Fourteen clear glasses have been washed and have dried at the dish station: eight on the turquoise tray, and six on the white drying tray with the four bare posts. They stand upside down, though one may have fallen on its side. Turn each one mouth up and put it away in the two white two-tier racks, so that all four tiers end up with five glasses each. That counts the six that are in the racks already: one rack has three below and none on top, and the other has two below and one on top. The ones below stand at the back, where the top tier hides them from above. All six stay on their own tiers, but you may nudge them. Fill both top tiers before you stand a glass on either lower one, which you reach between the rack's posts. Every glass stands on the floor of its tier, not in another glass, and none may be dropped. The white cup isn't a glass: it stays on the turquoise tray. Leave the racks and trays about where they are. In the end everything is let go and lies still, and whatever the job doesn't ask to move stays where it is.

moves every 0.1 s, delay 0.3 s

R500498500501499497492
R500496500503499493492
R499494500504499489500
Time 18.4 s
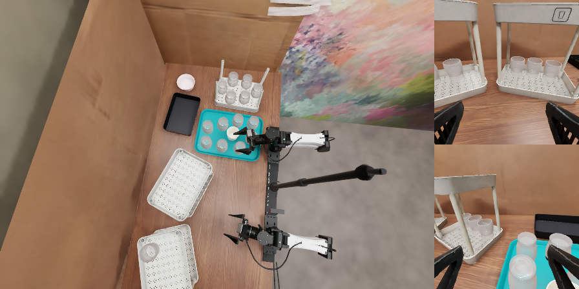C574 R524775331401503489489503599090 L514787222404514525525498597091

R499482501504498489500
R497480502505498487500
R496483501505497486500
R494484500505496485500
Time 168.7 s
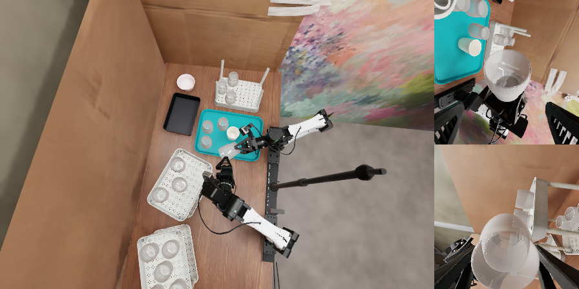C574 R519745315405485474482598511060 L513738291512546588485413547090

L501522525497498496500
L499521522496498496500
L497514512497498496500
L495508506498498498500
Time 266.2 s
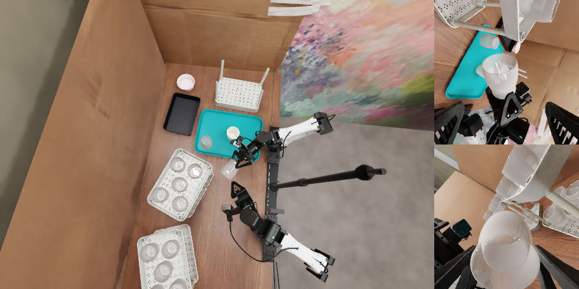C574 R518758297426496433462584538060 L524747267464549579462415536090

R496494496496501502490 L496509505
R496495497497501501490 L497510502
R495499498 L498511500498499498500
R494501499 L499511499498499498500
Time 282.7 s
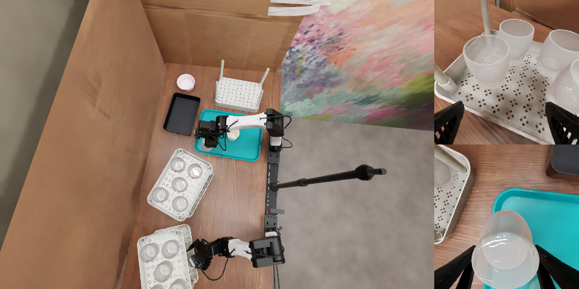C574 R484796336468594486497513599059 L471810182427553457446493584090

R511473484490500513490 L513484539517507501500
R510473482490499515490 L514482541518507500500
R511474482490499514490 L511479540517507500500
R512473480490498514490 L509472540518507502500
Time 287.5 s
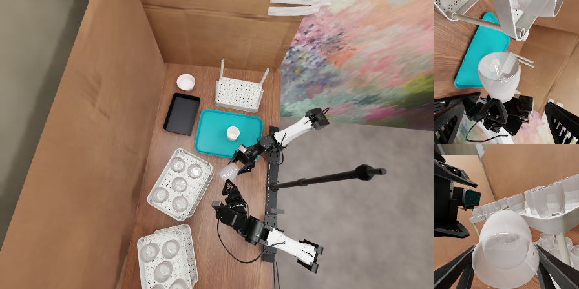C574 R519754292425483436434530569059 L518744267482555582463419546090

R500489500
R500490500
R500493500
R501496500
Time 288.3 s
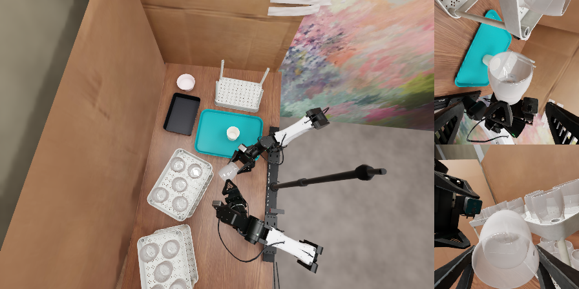C574 R518751292425481437435531569059 L519745267483556581461420547090

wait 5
L497504508
L494508515499502500500
L492515521
L490521524498501497500
L491525525498500496500
L491526525498499495500
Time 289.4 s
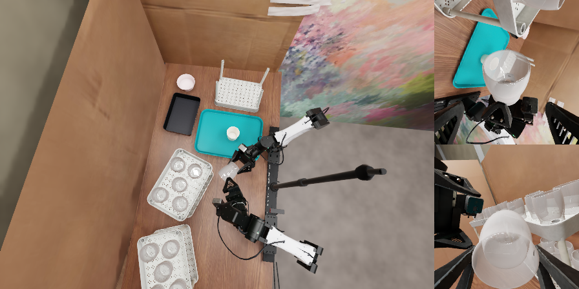C574 R518751292425481437435531569059 L519745270483554582465419546090

L492522522498498496500
L492520519498498496500
L494514511498497497500
L495509505498498497500
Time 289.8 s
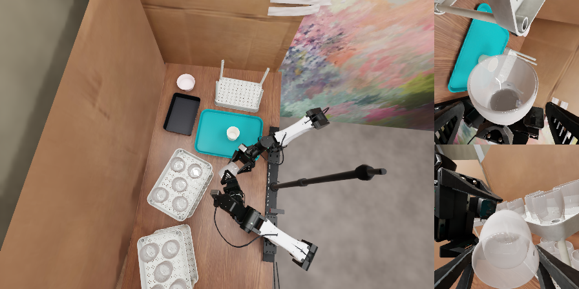C574 R518751292425481437435531569059 L517750279486554583467418547090

L496506502498498498487
L496505502499499498487
L496505502499499498493
L496505501
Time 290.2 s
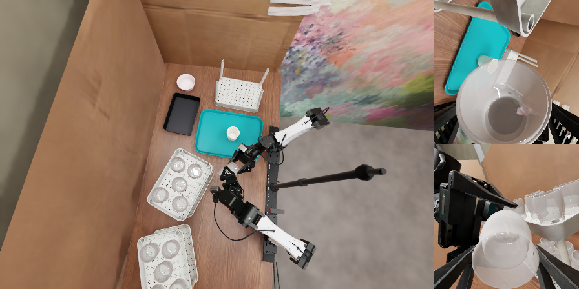C574 R518751292425481437435531569059 L517753282485555582465419547087

L496505501
L496505502
L496504501499500499475
L497502501499500500475
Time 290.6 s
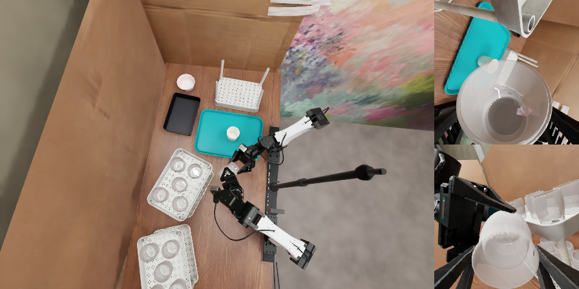C574 R518751292425481437435531569059 L517753282485555582464419547078

L499501500499500500483
L499501500499500500483
L499501500499500500483
R500499501499500500524
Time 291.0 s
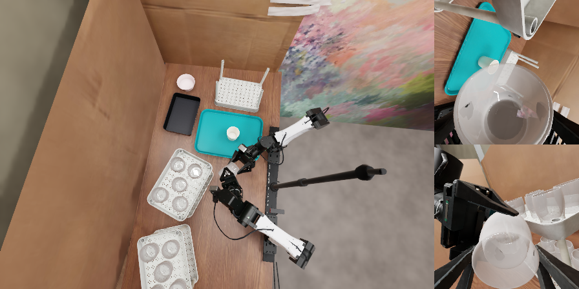C574 R518751292425481437435531569059 L516754282485555582464420547070

R500499500499500500524
R500501500500500499517
R498509499501500497500 L501490501503501503490
R498510499502500497500 L503488501504501503490
R498509499501500497500 L503488501504501503490
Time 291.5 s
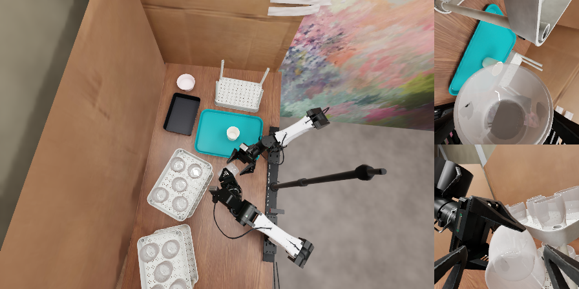C574 R519749292425477438434530569081 L515757282486559580461423550070

R504511504502499497500 L496483495504502503490
R510512509502499498500 L489478489505503504490
R515508511 L486489479501501507490
R514511511 L485502472496499510490
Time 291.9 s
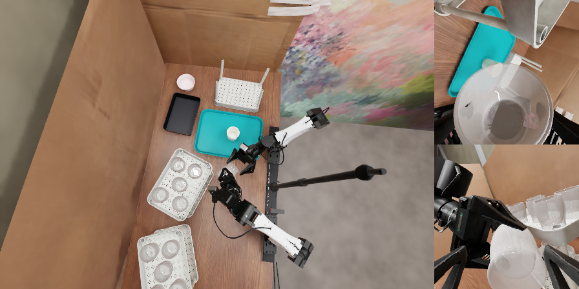C574 R519749292425479438434531569082 L515756282485558580462422549070

R511517508501499497500 L490514470493498509490
R510519508501499496500 L490520466491497512490
R511518509501499497500 L488526463489496515490
R509517508501499497500 L488524468489496514490
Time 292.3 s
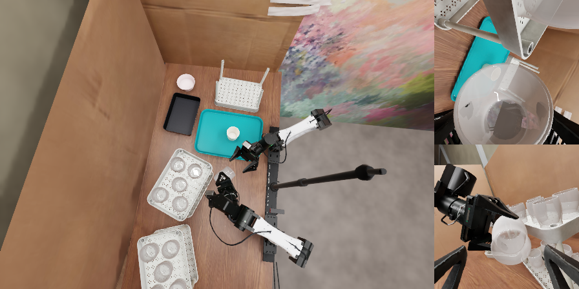C574 R523748295425478437433529569082 L510754276481557580466420549070

R504519509503502497500 L488524468488496514490
R499523511506505496500 L488525466487496514490
R496523512507506497500 L489524467488496513490
R493522513507507498500 L488526465487496513490
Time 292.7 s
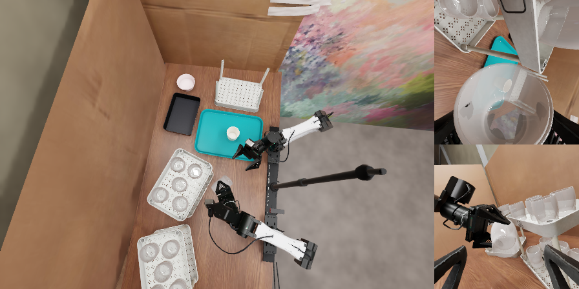C574 R526749298425478437434529569082 L507761267471561574475421555070

R491521514507508497500 L488527463486496513490
R491523512507508496500 L490526465486497511490
R491520512507508497500 L489526464486497512490
R491517514507509498500 L489526462485497513490
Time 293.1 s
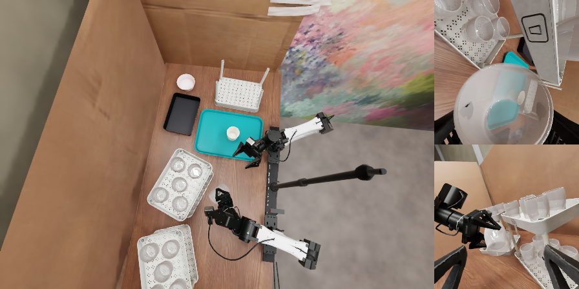C574 R526751301422481440437527573082 L504768257460563566483424563070

R491517514507509497500 L491524464486496511490
R491513514507509498500 L491525463485496511490
R491508514507509499500 L489524461485497512490
R491504513507508500500 L491524462485497510490
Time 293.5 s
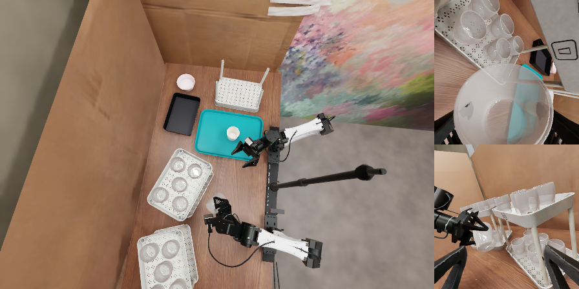C574 R524755303418488444443525578082 L501775247449565556490431571070

R491503514507508500500 L492524460484497510490
R491502515507509500500 L492524459484497511490
R492503513507508499500 L493521462485496510490
R493503514507508499500 L495522461485496509490
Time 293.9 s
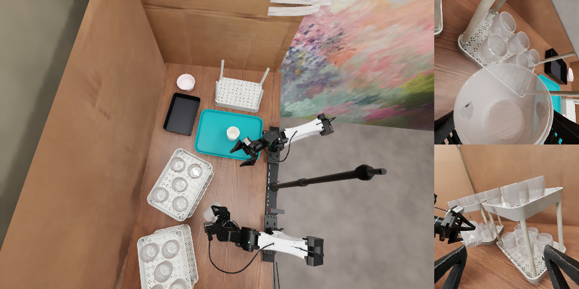C574 R522759306414494449449521583082 L497781236439565546496439579070

R493503516507509500500 L495522459484497509490
R494503515507508500500 L496521460485497508490
R495503516507508500500 L498523461484497507490
R496502517507508501500 L499525460484497506490
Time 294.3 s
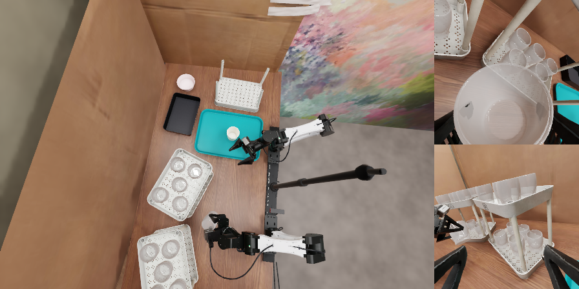C574 R520761308411499453454518587082 L494787225430562536500450586070

R497500516506508502500 L500526462485497504490
R498502516507508501500 L501526460484497504490
R498504518508509499500 L502527459483497505490
R498503517506508500500 L504524467486498503490
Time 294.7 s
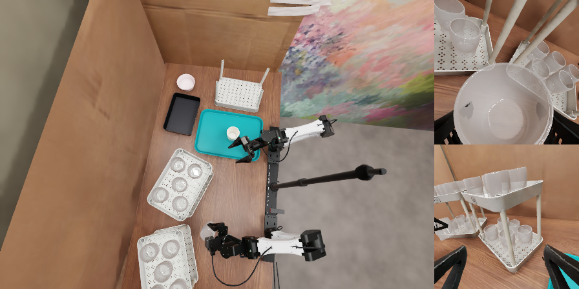C574 R519764311409505459460513591082 L492791213421557524502463593070

R497504517506508499500 L506522467485499503490
R497510516507508497500 L505519465485499505490
R498509513506507498500 L505517473488499503490
R497507513506507499500 L505518478489500501490
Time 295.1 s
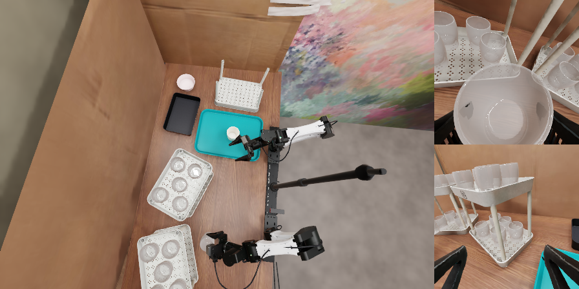C574 R519766315407509465466508594082 L491795201416552512500477597070

R498509512505506498500 L502515481490500501490
R498512511505506497500 L501514478491498501490
R498512511505505497500 L502514481492498499490
R498510509504504497500 L504515487495499498490
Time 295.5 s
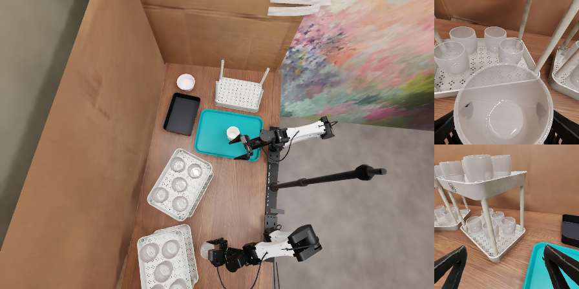C574 R519769317405514470471505596082 L491797191411546503499491600070

R498510509504504497500 L500513492497499498490
R498509510504504497500 L498511496
R498508511504505498500 L496511497501499497490
R498507511504505498500 L494508496
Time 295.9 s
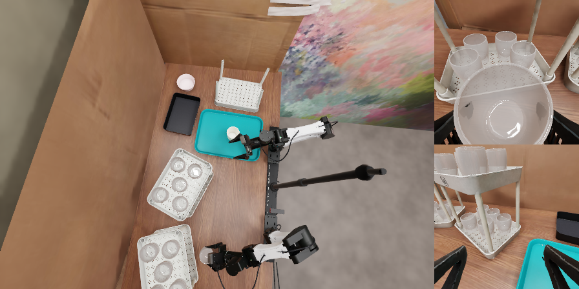C574 R519771319405517474474502596082 L489797186410544498498500600070

R498507511504505498500 L491504495
R498508511505505498500 L488499494
R498506509504504498500 L489496495
R499505508503503498500 L491495495
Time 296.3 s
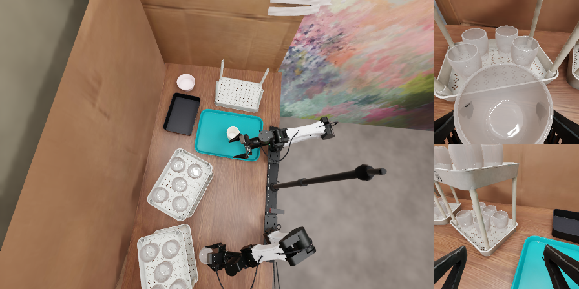C574 R518772320405519476476500597082 L489801185411546499498499600070

R499504507502503499500 L494496495
R499501506 L494497495
R499501505 L494497495
R499501504 L494497495
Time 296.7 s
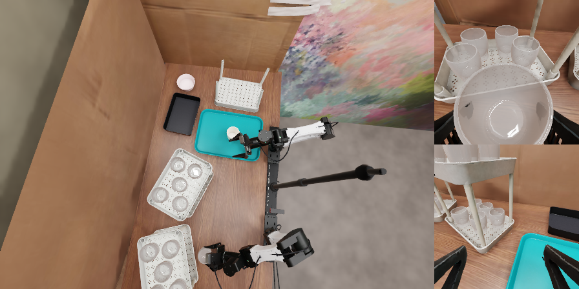C574 R518774321405521479478498598082 L488801185411546499499499600070

R499501504 L496497496
R499501503 L498498498
R499501502
hold
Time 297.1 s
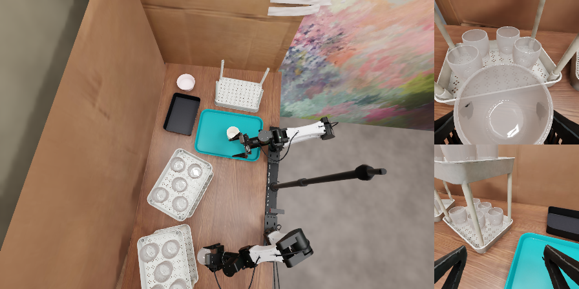C574 R518774322404522480479498598082 L487800184411546498498500600070

hold
hold
hold
L491499502500501499490
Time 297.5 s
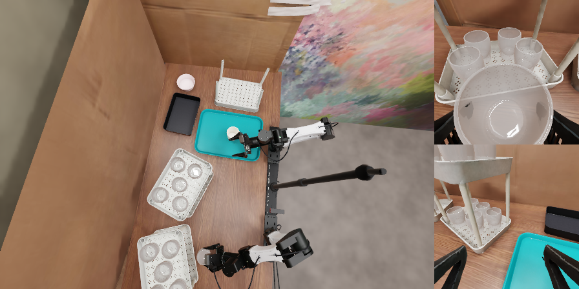C574 R518774323404522481480497598082 L486800184411546497497500600070

L483497504500503499490
L472498504
L467502503500501500490
L466510501
L467515498
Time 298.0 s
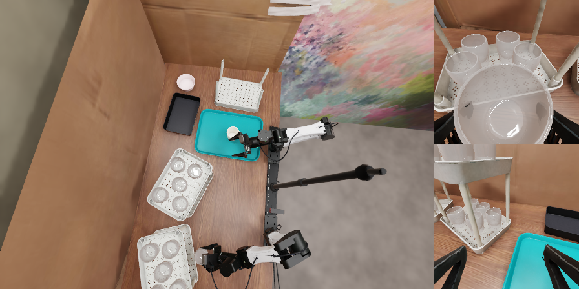C574 R518774323404521481480497598082 L482799185411545499499500600070

L469518496
L470519495
L476517495
L481514495
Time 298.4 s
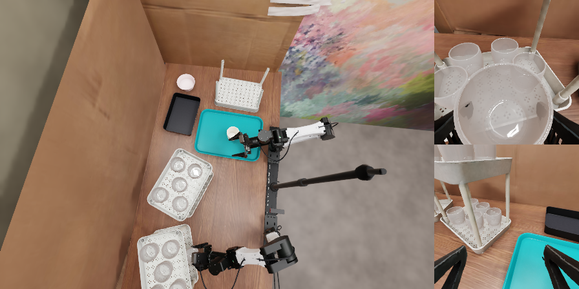C574 R518774323404521481480497598082 L470802185411545501501500600070

L491509497
L497505499
L501502500
hold
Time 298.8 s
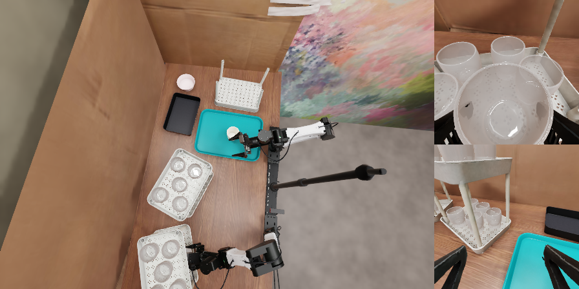C574 R518774323404521481480497598082 L461807184411546500500500600070

L502502500
L502502500
L502502500
L502502500
L506516502501500497490
L511529503502501495490
L512537504502501495490
L513539504502501494490
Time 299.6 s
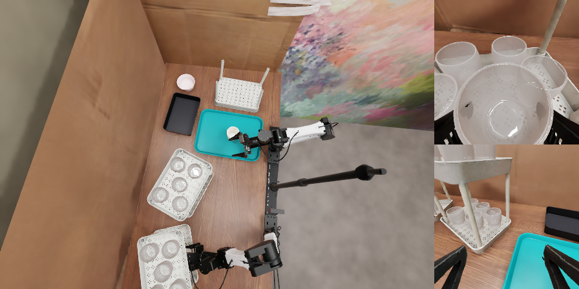C574 R518774323404521481480497598082 L460807184411545499500500600070

L510532503501501496490
L506525502
L504515502500501499490
L503508501
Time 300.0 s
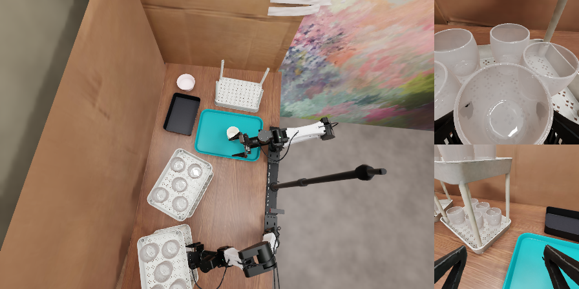C574 R518774323404521481480497598082 L461814184411546499499500600070

L503505502500501499514
L504505502500501498510
L504506502501501498507
L505508502
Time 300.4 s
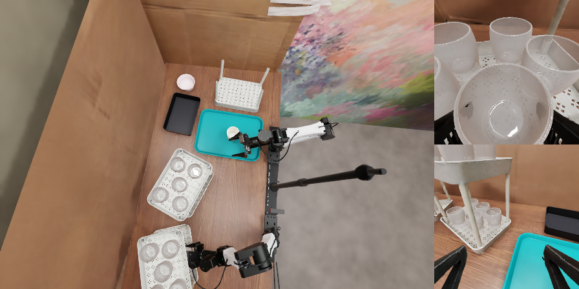C574 R518774323404521481480497598082 L460817184411545499499501600071

L505508502501501497500
L505508502501501497500
L514501500501502497500
L524494499500502498500
L533484500
L537476498
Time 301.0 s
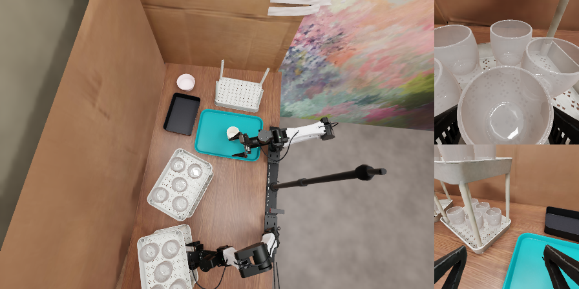C574 R518774323404521481480497598082 L460817184411545499499500600081

L538472509
L539471520500500500500
L539469529
L538468533500499502500
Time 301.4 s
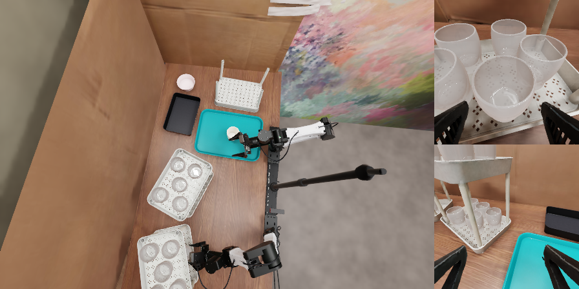C574 R518774323404522481480497598082 L469812184411546500500500600081

L538471531500499503500
L538475527500498503500
L537478525500498504500
L536480524500498505500
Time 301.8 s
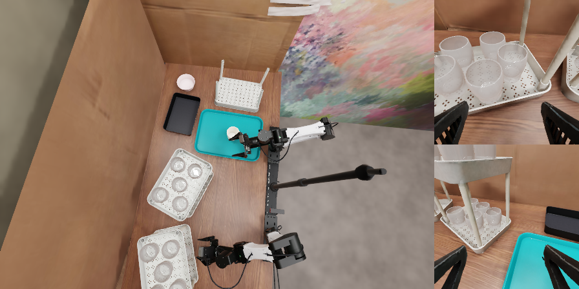C574 R518774323404522481480497598082 L480800194410544503504500600081

L534482522500498506500
L533483520501498507500
L532484519501499508500
L531485518501500508500
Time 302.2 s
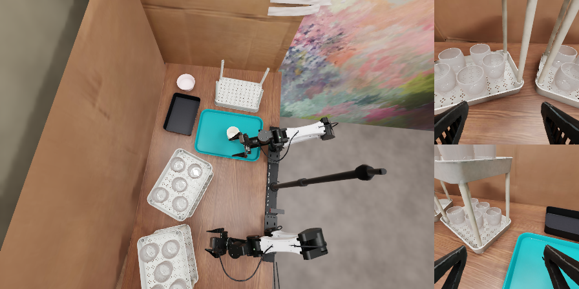C574 R518774323404522481480497598082 L491789205408538506507501600081

L528489515502500507500
L526492511502499506500
L516502503502497502500
L507508497501496500500
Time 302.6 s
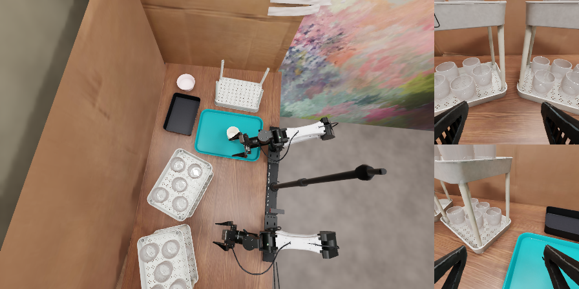C574 R518774323404522481480497598082 L501780214404526512512501599081

L501514493500496497500
L501515495500497497500
L501514496500497497500
L501514495500497497500
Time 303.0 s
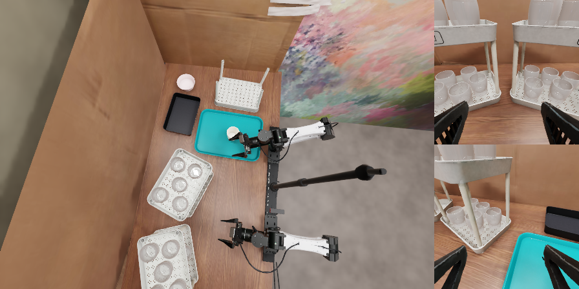C574 R518774323404522481480497598082 L506775217403518513514500599081

L501509496500498498500
L501505498
L501502498
L500502499
